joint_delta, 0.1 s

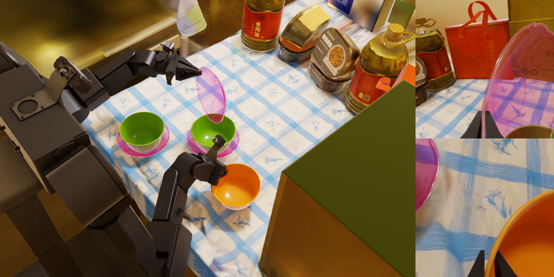R joints -9 15 38 -102 4 -31 66, 422 -131 71, 70 -9 -71, 10 -97 23, 8. L joints 26 -18 -5 79 27 -56 -13, 523 121 250, 55 -83 2, -83 -55 -13, 2. Camera -105 -686 1169, 40 49 -77, 77 -63 1

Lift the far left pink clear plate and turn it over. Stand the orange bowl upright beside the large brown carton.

R502498499508500497497538 L511509489484470489530498
